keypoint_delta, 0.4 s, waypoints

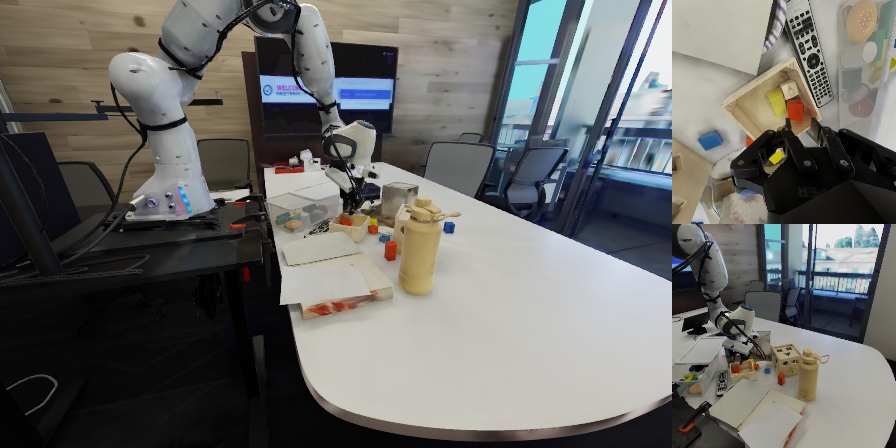R 49 353 980, -14 96 25, -58 -28 77, 37. Camera 448, 0 39 92, 100 0 0

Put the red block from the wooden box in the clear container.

R502553517498499508500500499
